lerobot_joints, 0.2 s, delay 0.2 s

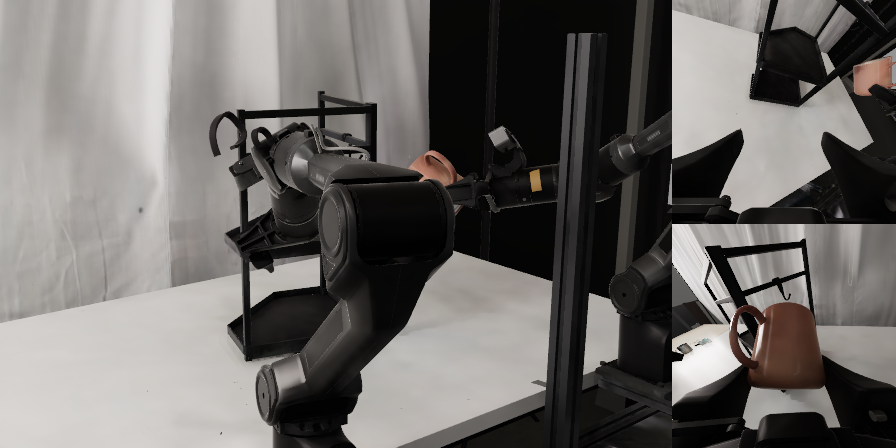R joints -2 59 -22 -68 -45 67, 289 -172 235, 79 59 -20, 54 -81 -24, 82. L joints -17 42 -36 -28 44 5, 200 166 232, 59 -48 -65, -29 -87 39, 100. Camera -683 754 520, 79 -57 -24, -59 -81 0
{"right_j1.pos": -2.1, "right_j2.pos": 59.2, "right_j3.pos": -21.9, "right_j4.pos": -68.3, "right_j5.pos": -45.3, "right_j6.pos": 67.4, "right_grip.pos": 82, "left_j1.pos": -16.9, "left_j2.pos": 41.5, "left_j3.pos": -36.5, "left_j4.pos": -28.1, "left_j5.pos": 44.0, "left_j6.pos": 4.8, "left_grip.pos": 100}

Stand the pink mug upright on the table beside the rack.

{"right_j1.pos": 3.1, "right_j2.pos": 51.0, "right_j3.pos": -12.8, "right_j4.pos": -62.8, "right_j5.pos": -52.3, "right_j6.pos": 51.4, "right_grip.pos": 66, "left_j1.pos": -21.3, "left_j2.pos": 53.1, "left_j3.pos": -47.4, "left_j4.pos": -37.8, "left_j5.pos": 50.4, "left_j6.pos": 4.1, "left_grip.pos": 100}
